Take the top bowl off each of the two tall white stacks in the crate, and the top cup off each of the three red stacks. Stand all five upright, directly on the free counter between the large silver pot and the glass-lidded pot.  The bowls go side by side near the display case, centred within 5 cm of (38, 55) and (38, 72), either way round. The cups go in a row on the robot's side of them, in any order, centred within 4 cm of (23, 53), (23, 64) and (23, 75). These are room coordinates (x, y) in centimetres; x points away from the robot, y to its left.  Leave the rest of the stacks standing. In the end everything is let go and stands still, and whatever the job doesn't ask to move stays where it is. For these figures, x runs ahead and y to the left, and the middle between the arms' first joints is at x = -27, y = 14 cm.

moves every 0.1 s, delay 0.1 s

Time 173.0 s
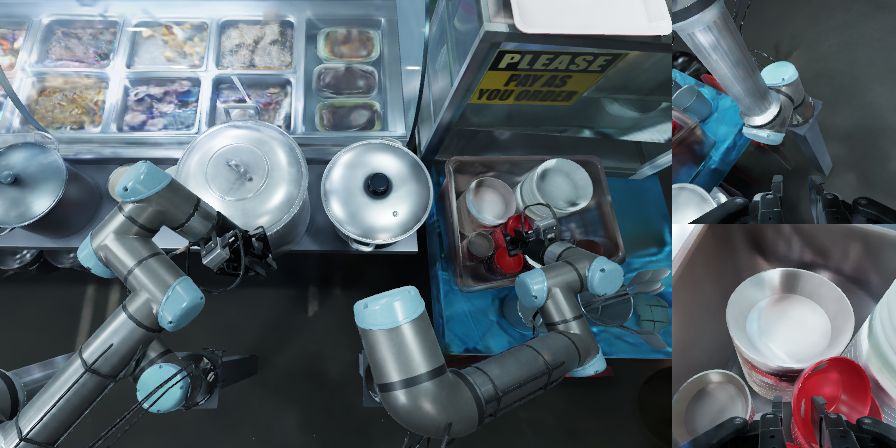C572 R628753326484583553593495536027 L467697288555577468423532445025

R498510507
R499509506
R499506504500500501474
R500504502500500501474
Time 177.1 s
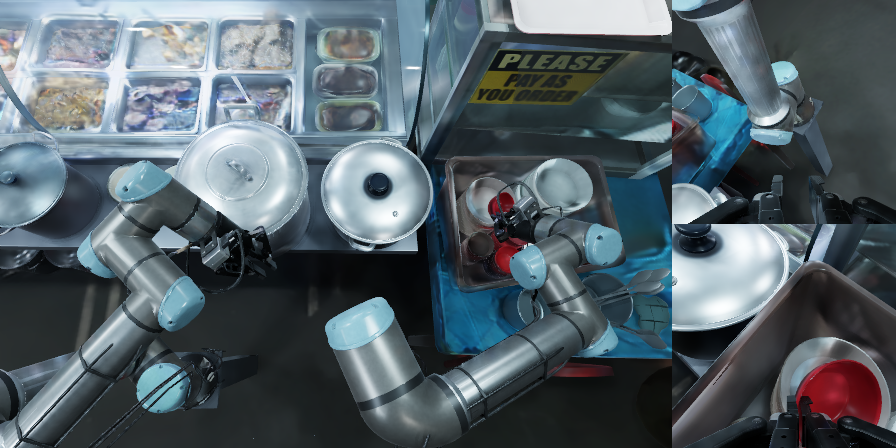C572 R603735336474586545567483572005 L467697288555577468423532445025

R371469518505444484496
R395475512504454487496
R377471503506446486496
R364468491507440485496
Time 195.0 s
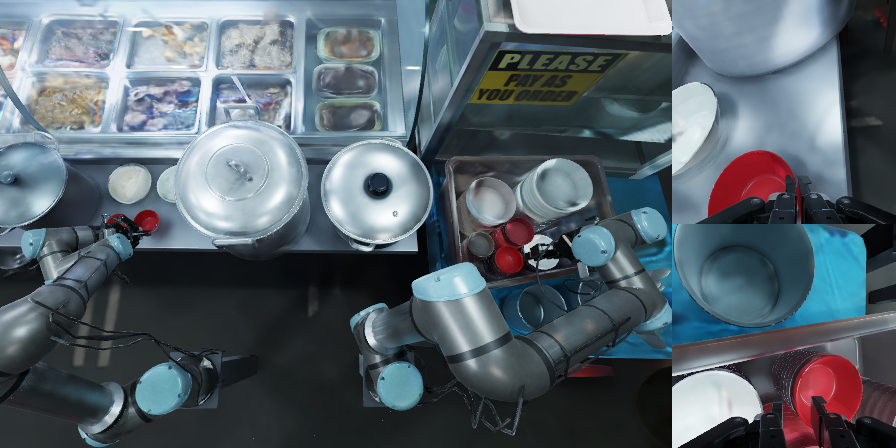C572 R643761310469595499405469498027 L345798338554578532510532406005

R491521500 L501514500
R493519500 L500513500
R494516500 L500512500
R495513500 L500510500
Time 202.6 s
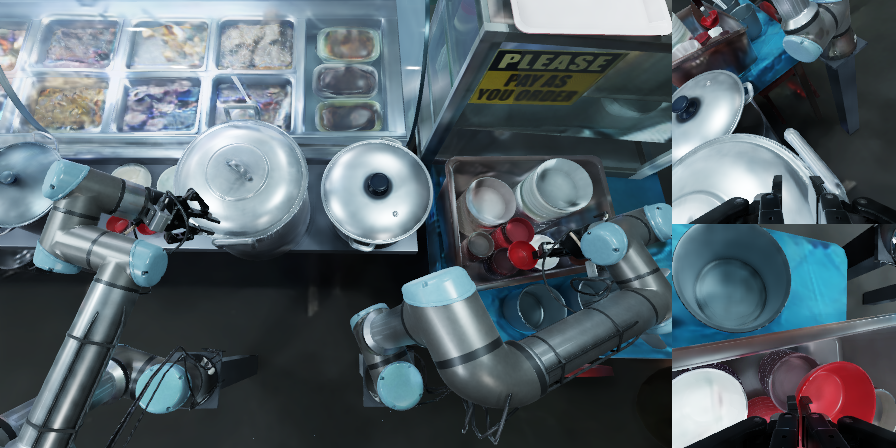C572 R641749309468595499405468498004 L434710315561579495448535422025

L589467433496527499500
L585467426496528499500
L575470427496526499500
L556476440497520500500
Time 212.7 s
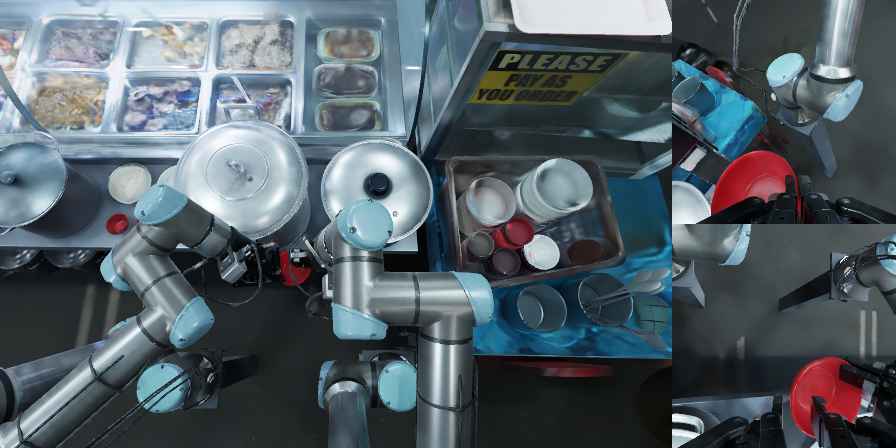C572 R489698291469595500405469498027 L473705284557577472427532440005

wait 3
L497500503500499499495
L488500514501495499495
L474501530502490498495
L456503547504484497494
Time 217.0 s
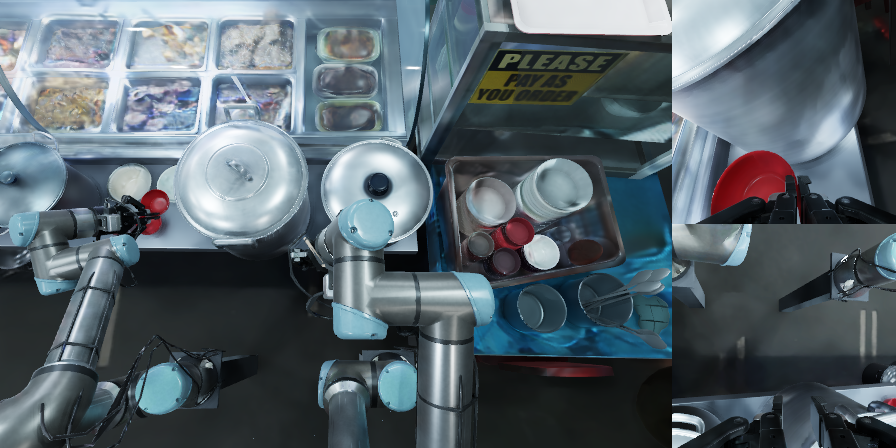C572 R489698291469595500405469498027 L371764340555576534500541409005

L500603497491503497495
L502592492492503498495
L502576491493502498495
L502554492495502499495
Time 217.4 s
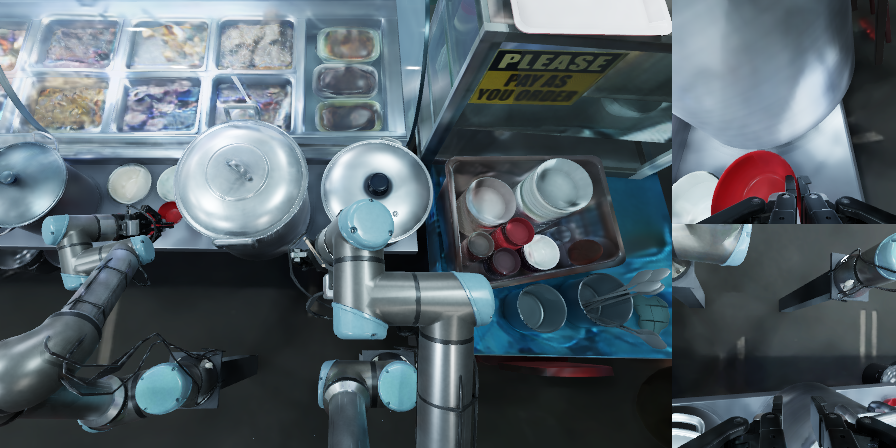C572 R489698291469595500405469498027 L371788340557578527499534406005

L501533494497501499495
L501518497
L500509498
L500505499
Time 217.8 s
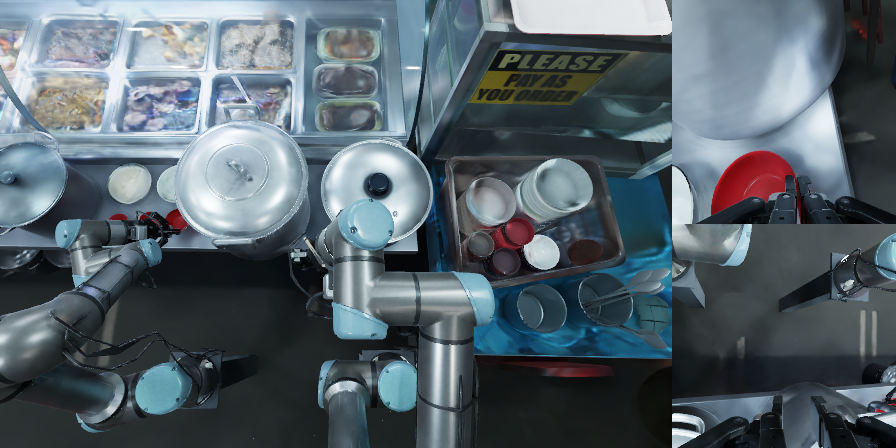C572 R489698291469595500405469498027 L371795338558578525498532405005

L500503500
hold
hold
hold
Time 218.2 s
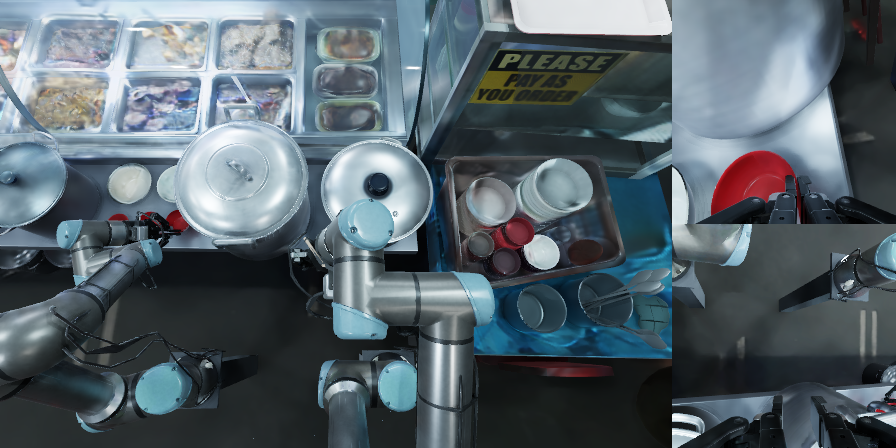C572 R489698291469595500405469498027 L371796338558578525498532405005

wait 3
L500505500
L500511500
L500516500
L500518500
L500517499
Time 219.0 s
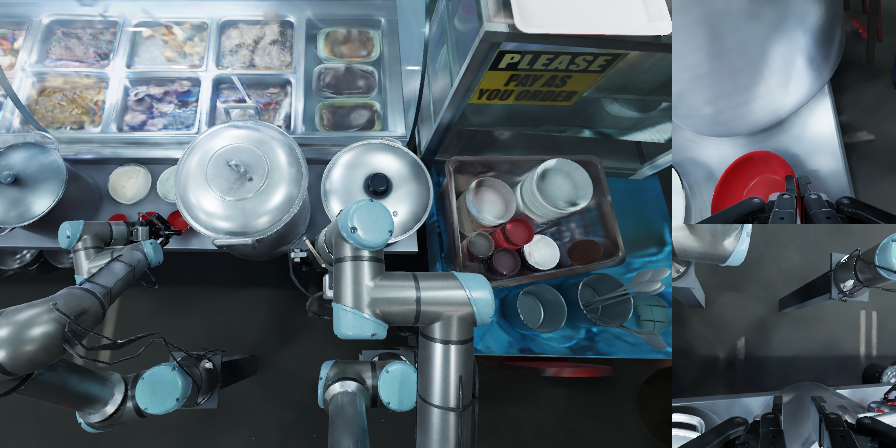C572 R489698291469595500405469498027 L371798338558578525498532405005

L500515499
L500513499
L500510499
L500509499
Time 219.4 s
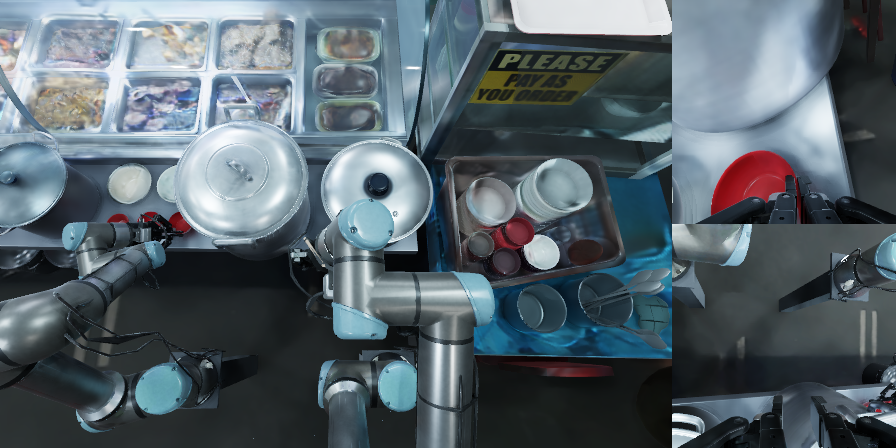C572 R489698291469595500405469498027 L371802338558578525498532405005

L500506499500500500521
L500503499500500500521
L500503498499500500521
L500502498499500500521
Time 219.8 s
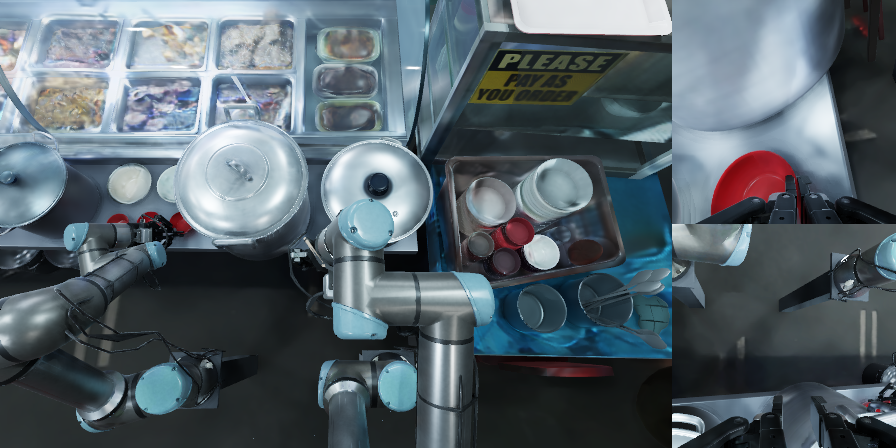C572 R489698291469595500405469498027 L371803339558577525498532405007

L500501498499500500517
L499499499
L497493498
L496488498
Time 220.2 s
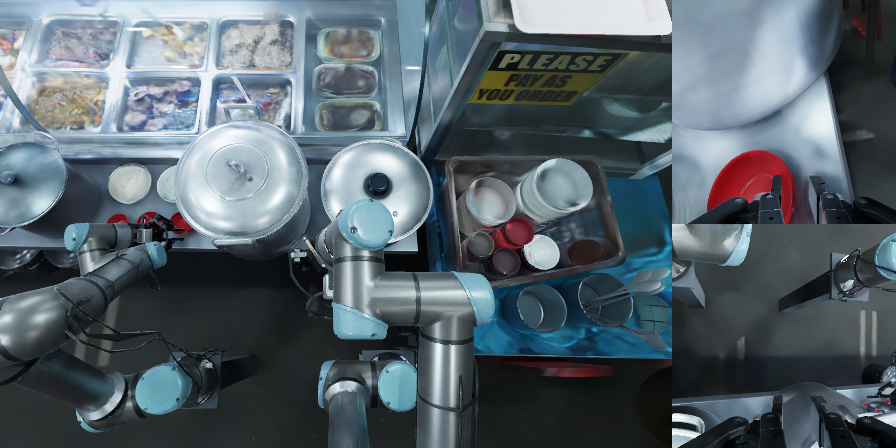C572 R489698291469595500405469498027 L371803338558578524498531405026

L494483498
L493481498
L493479498
L492477498
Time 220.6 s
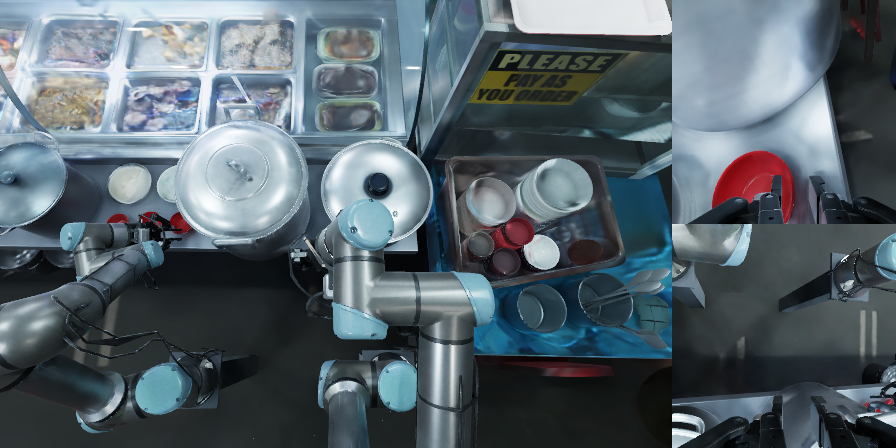C572 R489698291469595500405469498027 L370800337558578524498531405026

L492476498
L493478498
L495483499
L497489500
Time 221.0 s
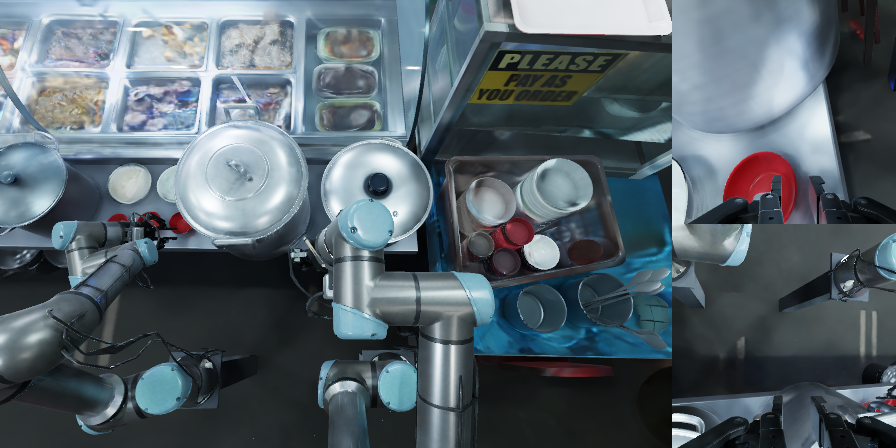C572 R489698291469595500405469498027 L368795337558578524498531405026

L498493500
L499496501
L499497501
L500498501
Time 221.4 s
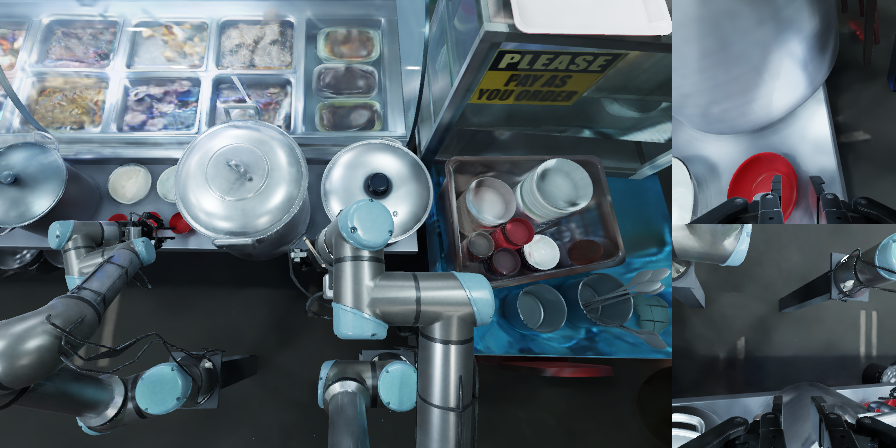C572 R489698291469595500405469498027 L368793336558578524498531405026

hold
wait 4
L498496500
L492485499500499502500
L483468497501499504500
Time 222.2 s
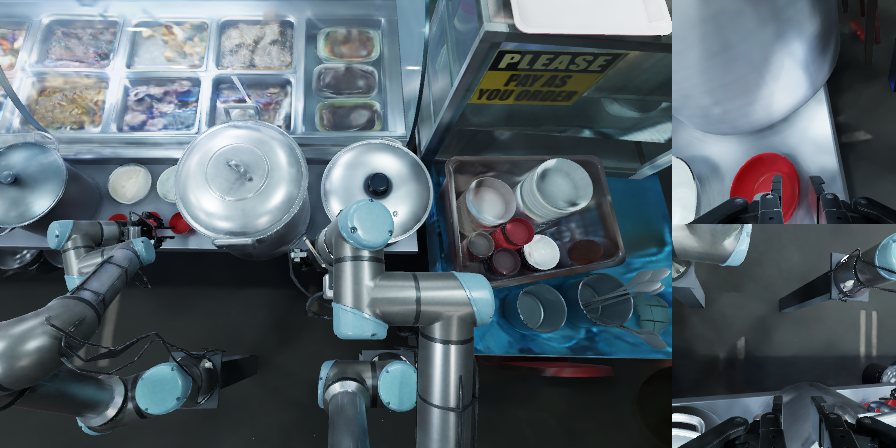C572 R489698291469595500405469498027 L367792337558578525498531405026

L472447492501498506500
L464426485501497509500
L458408474501496511500
L457394462501496512500
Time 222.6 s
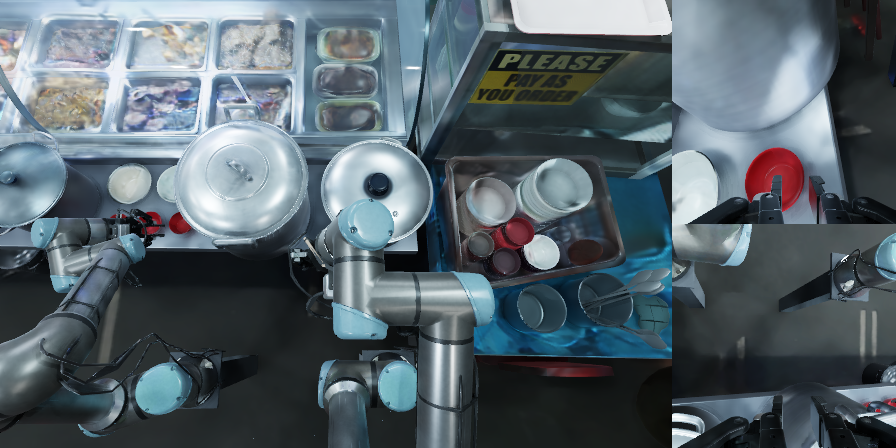C572 R489698291469595500405469498027 L362781336554580526498532405026

L459387448500496513500
L470412455500497510500
L475413447500497510500
L481417441499497509500
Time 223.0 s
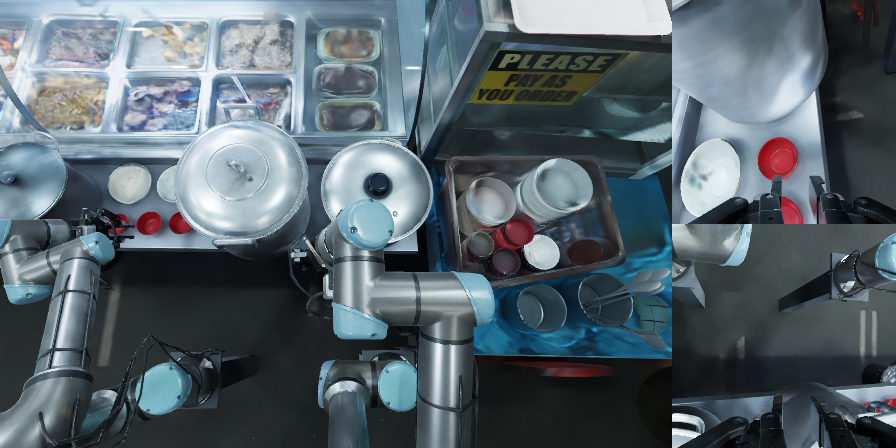C572 R489698291469595500405469498027 L352757326545585528498533406026

L485420436499497509500
L489428438499497508500
L493444448499498507500
L496464464499498505500
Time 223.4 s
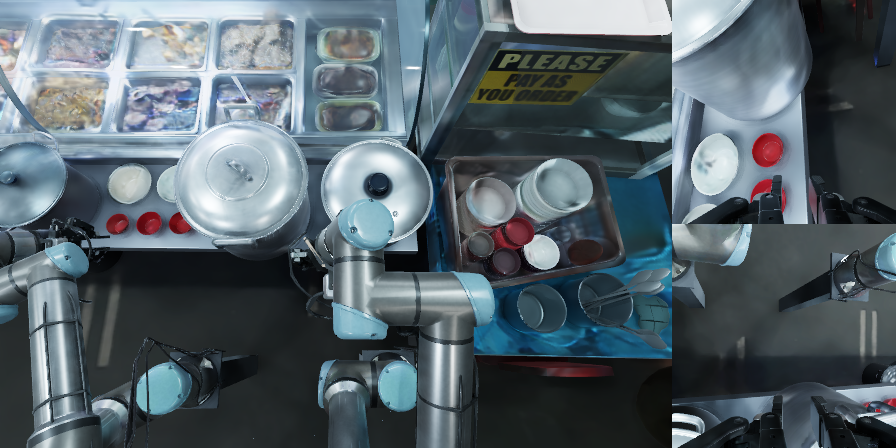C572 R489698291469595500405469498027 L348737312538588529498532405026

L498479478499499503500
L499490488
L499496494
L500498497
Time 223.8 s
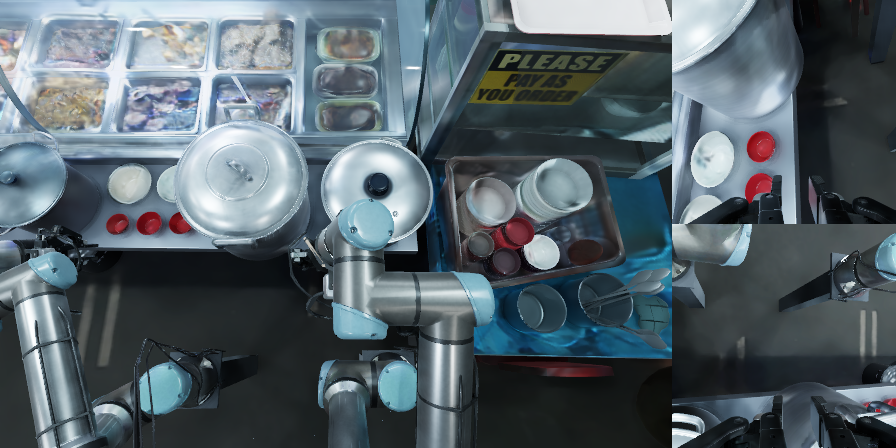C572 R489698291469595500405469498027 L348730305535589529498532405026

hold
hold
hold
hold
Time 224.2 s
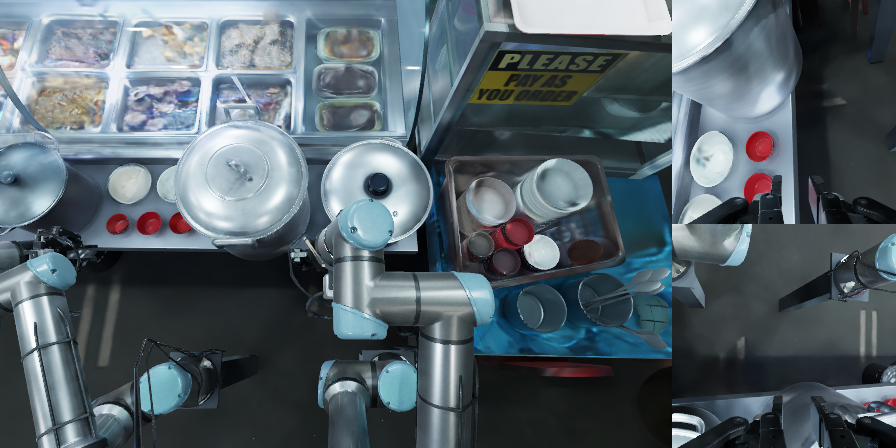C572 R489698291469595500405469498027 L348730305535589529498531405026

hold
hold
hold
hold
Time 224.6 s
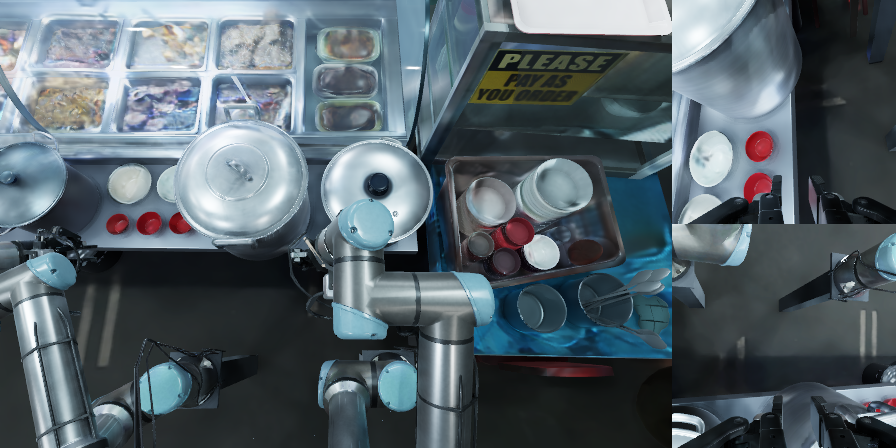C572 R489698291469595500405469498027 L348730305535589529498531405026

hold
hold
hold
hold
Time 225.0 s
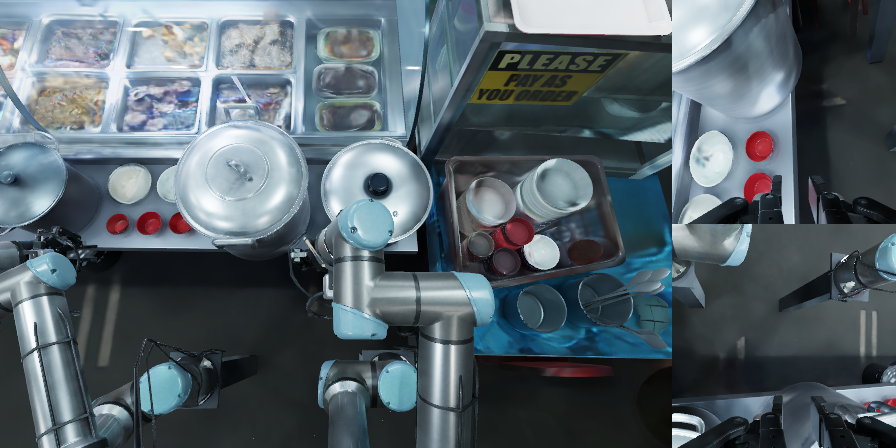C572 R489698291469595500405469498027 L348730305535589529498531405026

hold
hold
hold
hold
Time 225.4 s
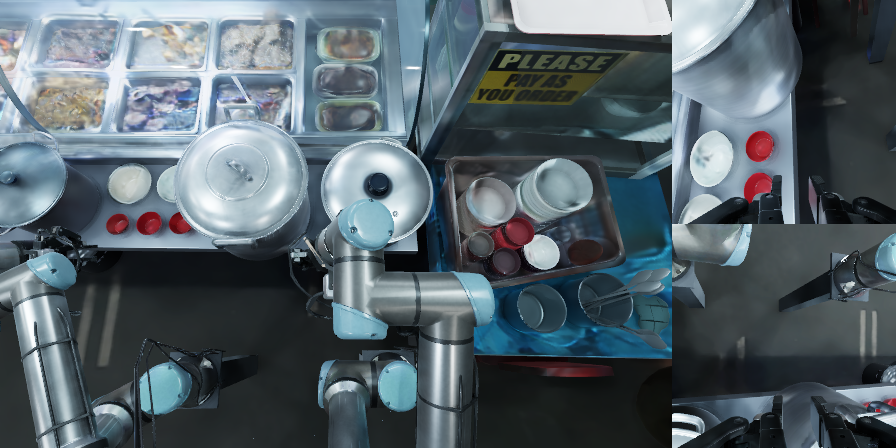C572 R489698291469595500405469498027 L348730305535589529498531405026

done
